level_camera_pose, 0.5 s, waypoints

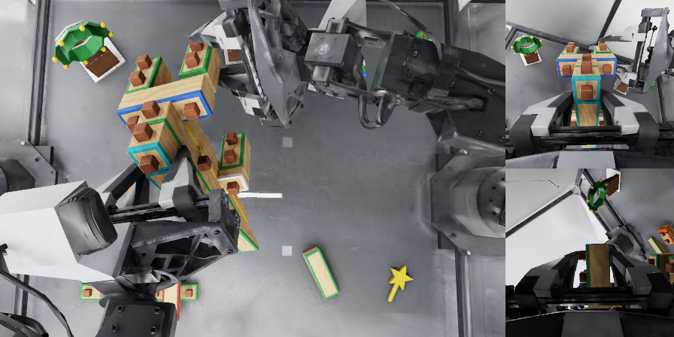R -49 396 167, -81 52 28, 28 76 -59, 43. L -83 350 41, 3 59 80, 96 -25 15, 31. Camera 712, 1 100 9, 100 -1 0
R488599292419552528528576441043 L479587260503559580596475515031

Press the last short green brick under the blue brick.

R487597289419551528528576441000 L479587261504560580596474514000
